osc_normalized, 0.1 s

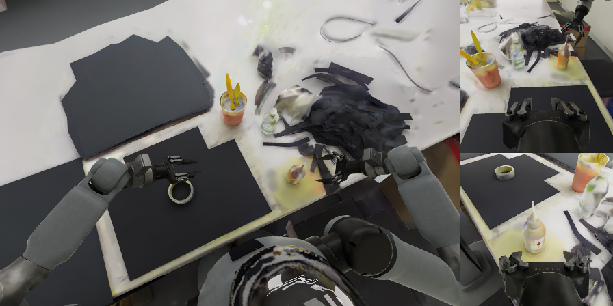R 223 -405 107, 41 52 -75, 78 -62 0, 86. L 399 22 200, -3 -79 -62, -100 4 0, 40. Camera 99 31 1056, 33 -15 -93, -42 -91 0

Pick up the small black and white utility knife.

[-0.016, -0.071, -0.014, -0.006, 0.000, -0.117, -0.50, 0.000, 0.000, 0.000, 0.000, 0.000, 0.000, 0.21]
